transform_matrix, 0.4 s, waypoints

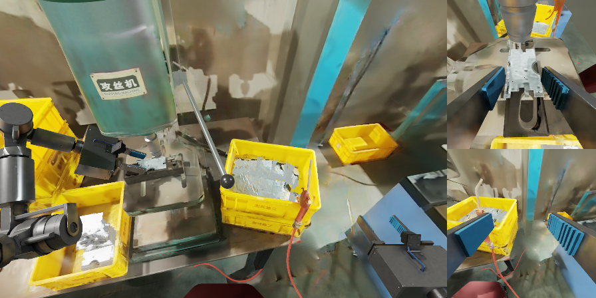R 270 -387 363, 94 1 -33, 1 -100 -1, 74. L 471 261 348, 18 -75 -63, -98 -22 -1, 50. Base. Camera 58 1 882, 66 0 -75, 0 -100 0
right matrix: 0.334 0.006 0.942 0.270 -0.011 -1.000 0.010 -0.387 0.942 -0.013 -0.334 0.363; gripper: 0.074
left matrix: 0.130 -0.976 0.178 0.471 -0.620 -0.220 -0.753 0.261 0.773 -0.013 -0.634 0.348; gripper: 0.050
base: 0.000 0.000 0.000

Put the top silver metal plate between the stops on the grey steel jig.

right matrix: 0.338 0.004 0.941 0.270 -0.010 -1.000 0.008 -0.387 0.941 -0.012 -0.338 0.362
left matrix: 0.138 -0.975 0.173 0.474 -0.619 -0.221 -0.753 0.248 0.773 -0.003 -0.634 0.345; gripper: 0.046
